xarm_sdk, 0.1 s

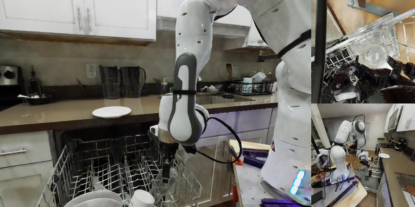R 394 3 -188, 5 0 -100, -26 97 -2, 84. Camera 235 527 245, 36 -91 -23, -93 -37 0
arm.set_servo_cartesian([394.0, 2.5, -188.1, -179.1, 2.7, -165.2])
arm.set_gripper_position(850)

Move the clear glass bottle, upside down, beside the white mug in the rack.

arm.set_servo_cartesian([382.2, 2.7, -119.9, -179.2, 1.7, -165.0])
